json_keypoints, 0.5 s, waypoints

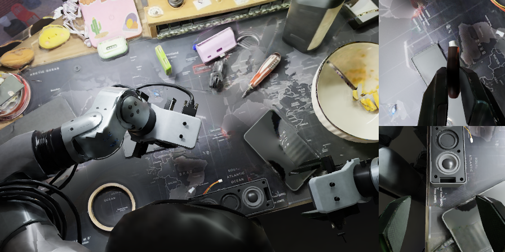R 150 -169 98, -23 60 -76, 93 36 0, 63. L 217 55 64, -9 -46 -88, -99 17 2, 12. Camera 120 16 727, 19 2 -98, 13 -99 0
{"right": {"points": [177.6, -241.8, 189.6, 110.9, -184.5, 98.1, 188.2, -154.5, 98.1]}, "left": {"points": [227.9, 109.9, 169.7, 200.8, 57.4, 64.0, 232.8, 52.0, 63.5]}}

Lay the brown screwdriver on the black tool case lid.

{"right": {"points": [177.3, -241.7, 189.5, 110.4, -184.5, 97.9, 188.1, -154.3, 97.9]}, "left": {"points": [164.3, 272.8, 174.4, 179.1, 216.2, 69.1, 197.1, 224.9, 68.9]}}
